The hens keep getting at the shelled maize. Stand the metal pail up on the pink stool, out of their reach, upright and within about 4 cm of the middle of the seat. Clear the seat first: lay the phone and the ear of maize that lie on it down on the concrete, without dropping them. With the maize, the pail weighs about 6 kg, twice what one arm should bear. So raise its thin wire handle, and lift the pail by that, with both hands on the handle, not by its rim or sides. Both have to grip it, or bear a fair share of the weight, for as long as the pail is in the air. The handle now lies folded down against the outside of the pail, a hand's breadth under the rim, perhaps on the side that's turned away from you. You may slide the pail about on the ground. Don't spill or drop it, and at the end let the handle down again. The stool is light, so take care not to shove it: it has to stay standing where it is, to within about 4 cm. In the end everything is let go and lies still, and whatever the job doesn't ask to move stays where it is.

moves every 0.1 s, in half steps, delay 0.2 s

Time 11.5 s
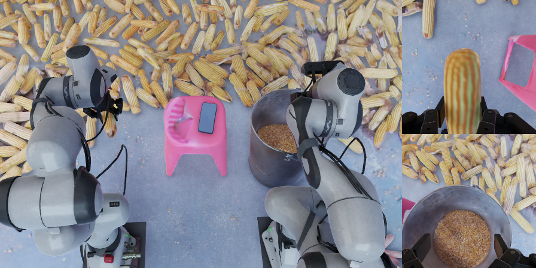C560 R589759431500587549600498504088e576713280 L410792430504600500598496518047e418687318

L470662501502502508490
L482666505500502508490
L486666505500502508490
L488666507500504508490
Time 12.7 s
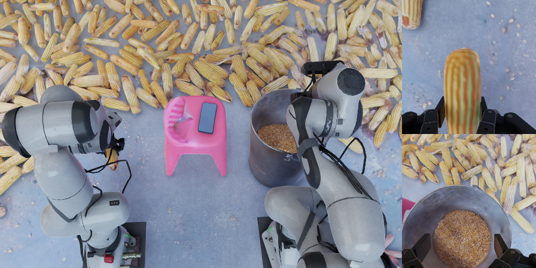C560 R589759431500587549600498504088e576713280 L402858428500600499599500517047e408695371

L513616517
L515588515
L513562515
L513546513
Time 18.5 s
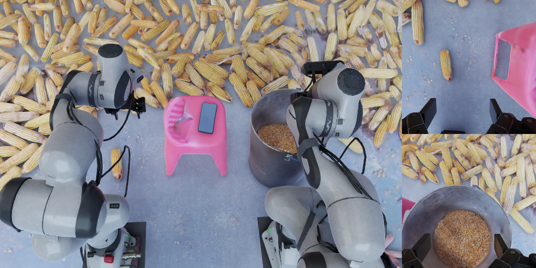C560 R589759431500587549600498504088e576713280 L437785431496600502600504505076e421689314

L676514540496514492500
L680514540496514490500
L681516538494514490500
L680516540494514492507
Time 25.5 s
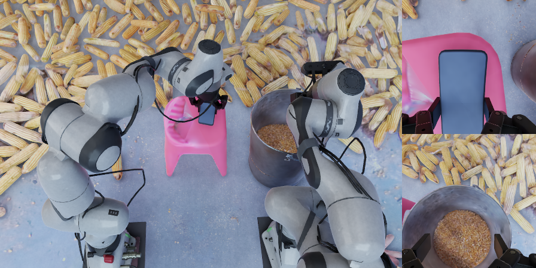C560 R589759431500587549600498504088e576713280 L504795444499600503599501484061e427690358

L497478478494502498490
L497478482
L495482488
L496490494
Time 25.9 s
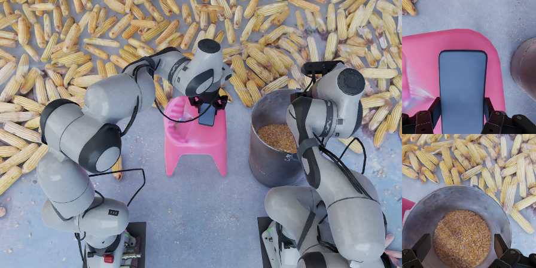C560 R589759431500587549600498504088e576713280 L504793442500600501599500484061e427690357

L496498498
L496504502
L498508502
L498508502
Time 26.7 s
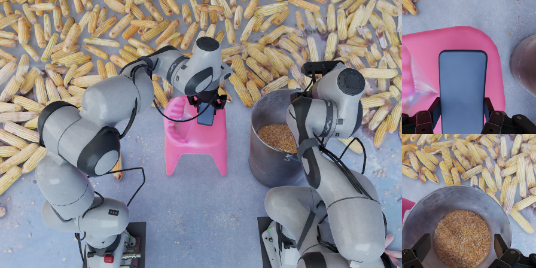C560 R589759431500587549600498504088e576713280 L503792441500600500599500483061e427690355

L504502502
L504502502
L504502502
L504500502
L504500502
L504500504
L502500504
L502500504
hold
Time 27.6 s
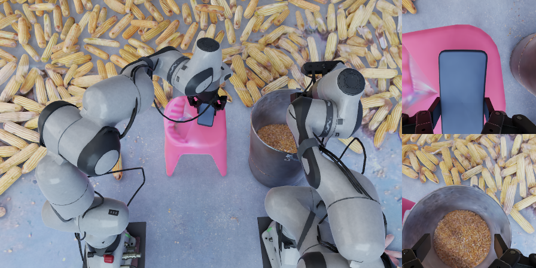C560 R589759431500587549600498504088e576713280 L504792441500600500599500483061e427690355

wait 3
R504502506496494502500 L484498499
R505506512494488504500 L468498499
R513512527486476509500 L426496497
R518514541479466515500 L386492493
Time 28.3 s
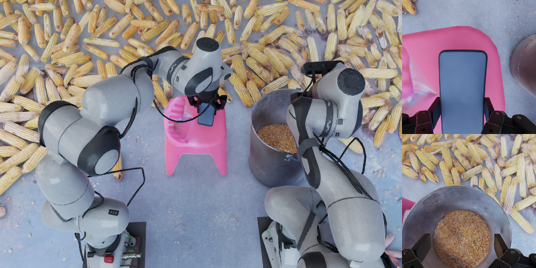C560 R589759431499588548600498506088e578712281 L503792441500600500599500483061e426689354

R520518551473458519500 L352488489
R519518559469454521500 L333482485
R519518565467452521500 L325480478
R521518567465450520500 L325480474506500502490
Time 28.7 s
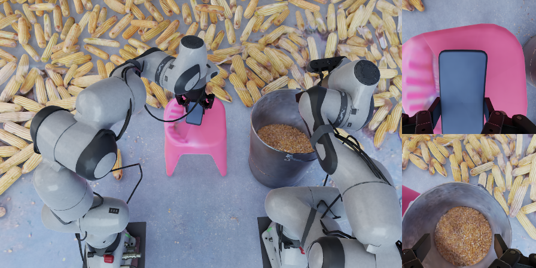C560 R593762435485591540597506523088e585704291 L487793443501600498599499483061e424688348

R523516567465450520500 L329482472
R525516567467452519500 L333484473
R527514567469452517500 L335492471
R527514567469452517500 L337498471
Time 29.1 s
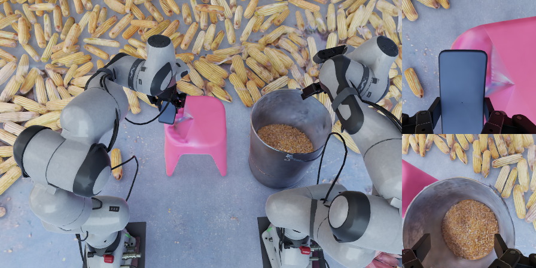C560 R595765441470593523589518542088e593695308 L465791442500600499599500484061e422686338

R527514567469452517500 L351530471
R529514569469452517500 L365558474
R531514571469452515500 L403598478
R533516574469450515500 L433628479
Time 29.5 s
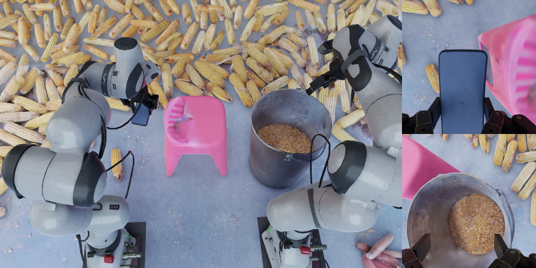C560 R599768447458591501575534557088e594688333 L440792441500600500599500484061e419686330

R535516576469450513500 L465648482
R535520576471450513500 L485658487
R537524576471450513500 L492664492
R541524572469450515500 L496664496
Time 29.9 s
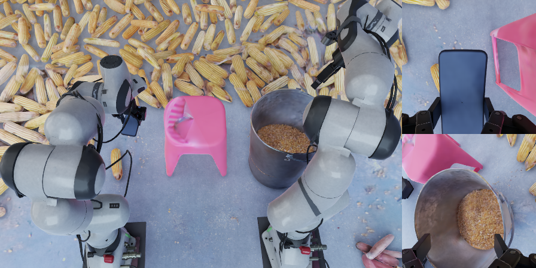C560 R602770454452585479556549567088e585690364 L430810439501600501599499485061e418686334

R537532564469450515500 L498666498
R534540556471448517500 L500666498
R524562537471448519500 L502666500
R515580521471450519500 L502668500
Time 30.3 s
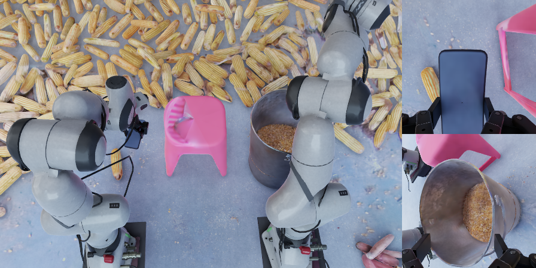C560 R606775463454575453532563570088e583707395 L429836438500600501598500483061e416689355

R508596502473450519500 L500670500
R506602490473450517500 L502670504
R505582488477458513500 L506660506
R502560490481466511500 L508650508
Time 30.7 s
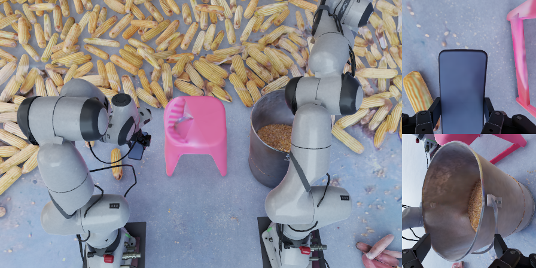C560 R607790464461563433509575566088e587725410 L429860437501600501599499483061e414698377

R506526496490478508500 L506618508
R508502500496488506500 L504590510
R510486502500494504500 L502562510
R510480500 L500544510
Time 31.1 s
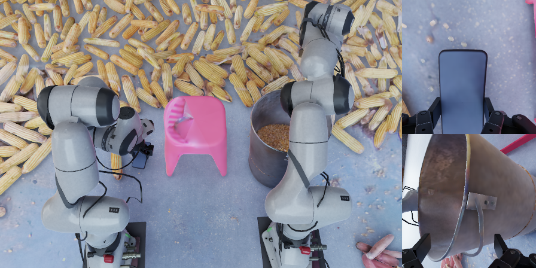C560 R606800462468556424498580560088e586734415 L429877437502600500599498484061e416710392

R508482500 L498524506
R506484498 L498512504
R502488498 L498508502502502504522
R500494500 L498508502502502504522
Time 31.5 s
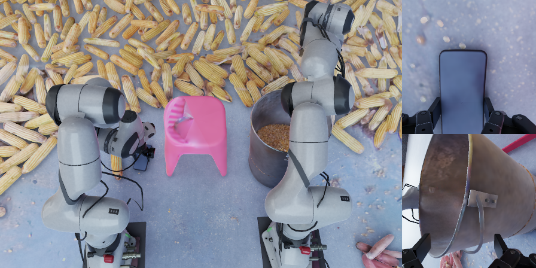C560 R607799462469557424497580560088e587735415 L430883438501600500599499484061e418716397

L498508502502502504522
L498508500500500504516
L500508498498500502507
L500506496
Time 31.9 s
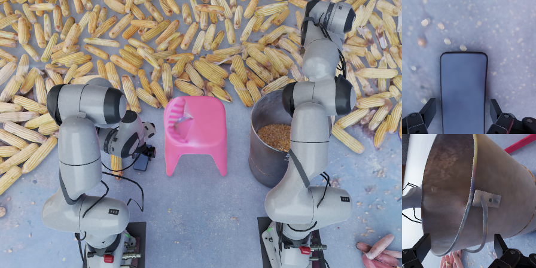C560 R607798462469556423495580560088e588735415 L429884438500600501599500483083e418716398

L498502496
hold
hold
hold
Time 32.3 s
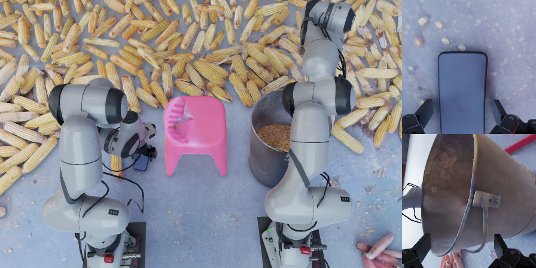C560 R607798462469556423495580560088e588735415 L430885438500600500599500483083e419717398

hold
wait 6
L502496500
L504496500
L504496500
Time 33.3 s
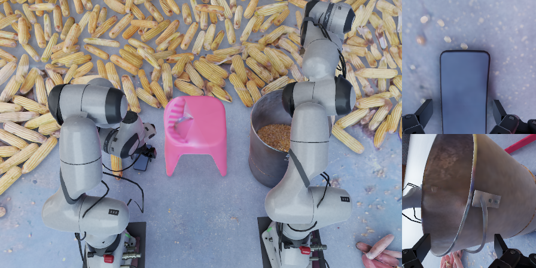C560 R607798462469556423495580560088e588735415 L429885438500600500599500483083e419717398

L502496500
hold
hold
hold
hold
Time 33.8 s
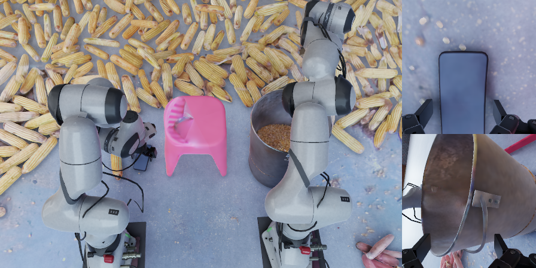C560 R607798462469556423495580560088e588735415 L429884438500600500599500483083e418715397

hold
R498508492 L500482498
R497518486 L500464498
R489532470 L500420498500502498500
R482544455 L500382496
R478538451 L500352494498510492500
R474526451 L498334490496516490500
R476512459 L499330486495520484493
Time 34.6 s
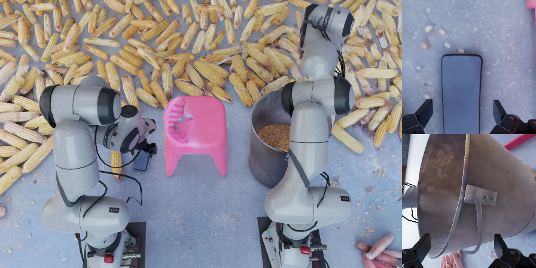C560 R607803460469555422497581559088e586733415 L431873440502600499598498483083e414708389

R480506465 L497334482495522482493
R489486471502500498500 L503340480493524480491
R495470476498502492500 L507344480493526480500
R499462480493506480500 L513346487495528478494
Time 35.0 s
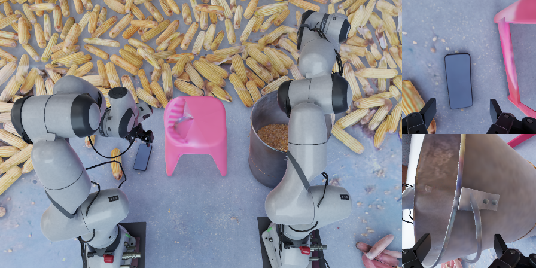C560 R605805456469554422497581558088e583730413 L432851440509599495596490475075e409695372

R495456480485510469500 L518342495495528476500
R491454482477518467500 L524340503495528474494
R489456485473524467500 L526338507495526472500
R487454487471534477500 L528340511495526470493
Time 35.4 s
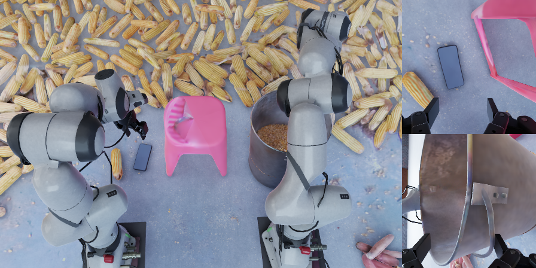C560 R607801455472554421507583555088e582728412 L432828437517598487591479464069e416688354

R487454487469542485500 L529340513495526468500
R486460493470550491500 L541344514496528464494
R490464500474554495500 L554348512496528460500
R496468508478554497494 L582364510498530456494
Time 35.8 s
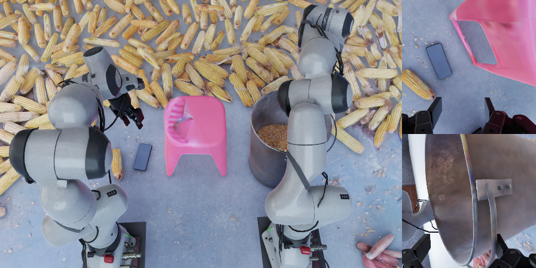C560 R606795454467549419526587542088e584730413 L434805435525595479583468455062e421686342

R499468514482554499494 L604376505498532452500
R503470516486556501489 L630402500498532450500
R503472516488556503494 L646422494500530450500
R503474514490556504489 L656446493500528450500
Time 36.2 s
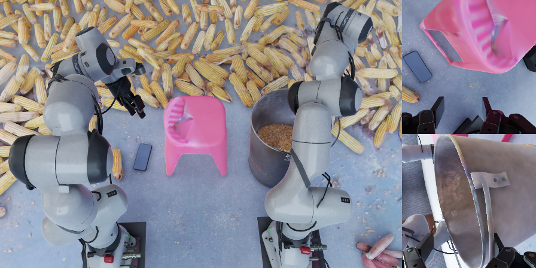C560 R606791454444541429537590523081e593733413 L445783433539587470567451444056e422686339

R499476512490558504494 L661462491500528450500
R492476508492558504488 L662470493500528450500
R484474505494560504493 L664472493500526450500
R478472503498562500488 L664472495498524450500
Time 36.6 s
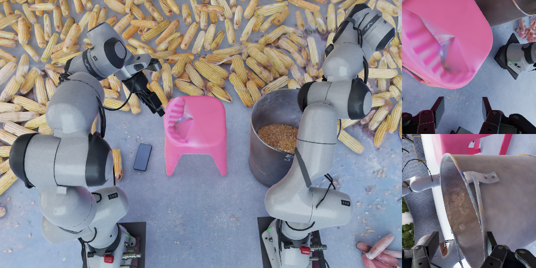C560 R609789456429539441541591510068e599732411 L464776429549579464550441437056e422686340

R474472501500564498493 L664472495498524448500
R466470500500566492487 L664474495500522448500
R458470498500564490492 L664478497500520448500
R448470498497562488486 L664482499502516450500
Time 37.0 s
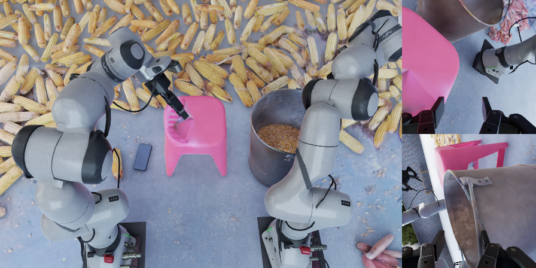C560 R612787458416540465545589495053e598722405 L490773423560566455526431432056e421687344

R440470497493560488492 L666488503504514450500
R434468499481554487482 L668492505504510450500
R430468501472550489489 L670494505504508450500
R428470503468548489484 L670496505504508450500
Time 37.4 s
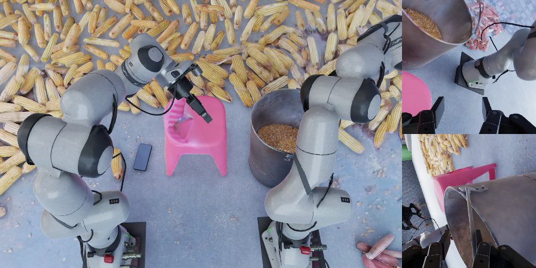C560 R611785458414548483551584482038e593711397 L509771418566555449507428431056e421688350

R430472505467548487493 L670498505504506450500
R430476507469548487490 L670498507502506450500
R428476505471550485500 L670498507502504452500
R428480501475550485500 L672500508500504452500
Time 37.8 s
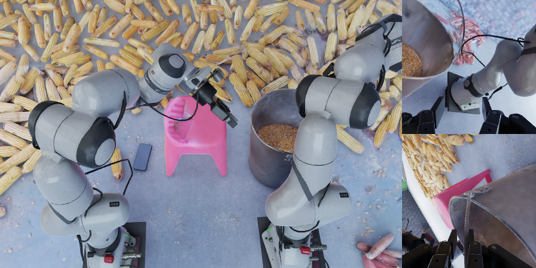C560 R603780461417556494552573456019e586700385 L534770412573540444484431429056e423691361

R426480499479550485500 L674502508500504452500
R432482493484544489500 L668512499500502456500
R438486489490536496500 L665522491500500458500
R451490486494524502500 L634528492499496468500
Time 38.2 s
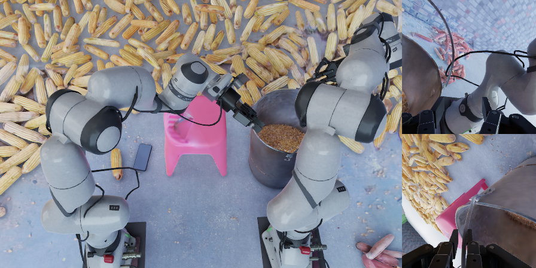C560 R598778464424565504549561438016e584693374 L553770408575529440468436430056e426696372

R465498482498516504500 L608528495499494476500
R473504485498510504500 L572522511499490484500
R477508487498506504500 L547514524498490490500
R478510489 L531508533498488492500
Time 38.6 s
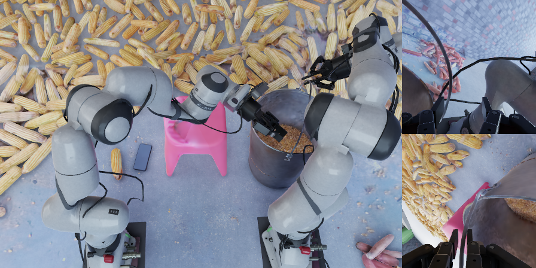C560 R594775464426566511543559431016e587689361 L570773401576518437457442431056e432704382

R478510491 L525506533498488494500
R482508493 L523508531498488494500
R486502493 L523510529498490496500
R494498496 L519512523498492496500
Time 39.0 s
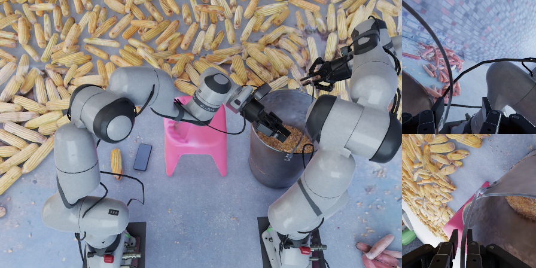C560 R592777463425566511541559430016e588688359 L572772402577517438457443430056e433705384

R500496498 L515510515
L510506508
L506502502
hold
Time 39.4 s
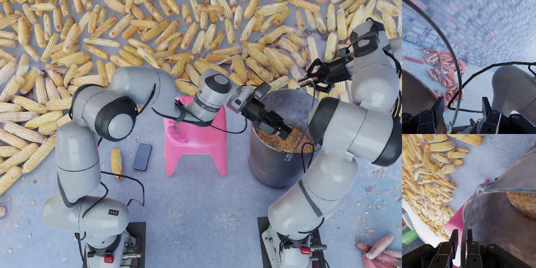C560 R591777462425565511540559430016e588688357 L574774405579515441458443429056e433707385

R504502502
R504502502
R504502502 L496500498
R504502502 L494500498
